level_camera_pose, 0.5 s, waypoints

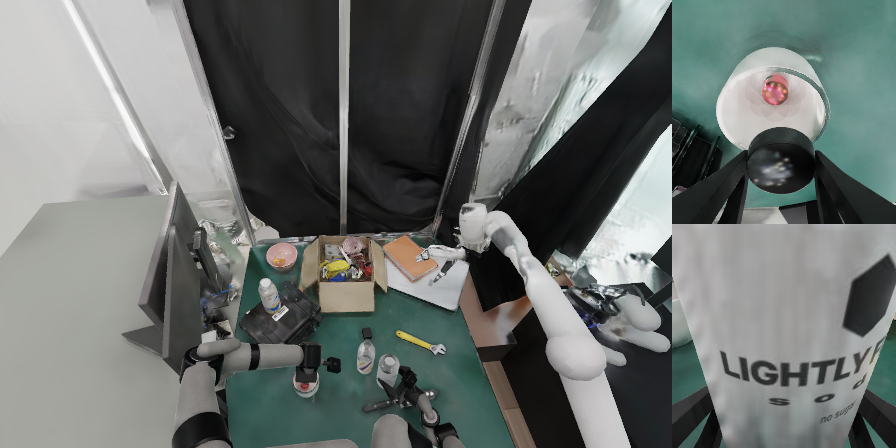R 150 1173 397, -73 12 67, 68 0 74, 66. L -130 1139 381, -15 99 -3, 2 -3 -100, 41. Camera 1280, -2 72 69, 100 2 0
R537793349427512567568500574066 L467785345485599497502497400041

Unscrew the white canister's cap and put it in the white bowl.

R543793360428511569569500572054 L468785346486599499502499400029
